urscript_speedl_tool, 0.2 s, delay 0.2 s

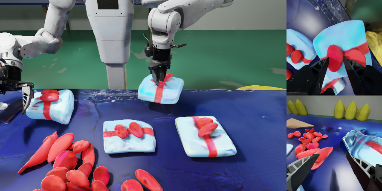R -448 441 506, 22 57 -79, -97 2 -25, 82. L 69 454 730, -2 100 -2, 61 3 79, 40. Camera 597, 0 59 81, 100 0 0

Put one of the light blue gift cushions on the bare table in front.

speedl(in_tool([0.000, 0.000, 0.000, 0.00, 0.00, 0.00]), a=5) # right
rq_move(0) # right
speedl(in_tool([0.099, -0.093, -0.005, 0.00, 0.04, 0.37]), a=5) # left
rq_move(255) # left
